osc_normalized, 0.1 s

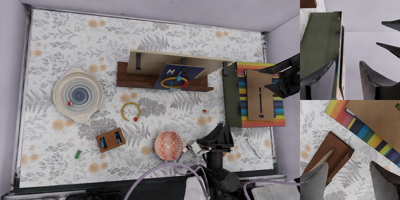R 460 -289 236, 43 -19 -88, -79 -56 -26, 57. L 289 -175 133, 100 -5 0, 0 0 100, 34. Camera 315 218 702, 12 -19 -97, -1 -98 19

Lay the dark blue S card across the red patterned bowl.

[-0.027, -0.051, -0.028, -0.028, 0.020, -0.102, -0.26, 0.000, 0.000, 0.000, 0.000, 0.000, 0.000, 0.27]
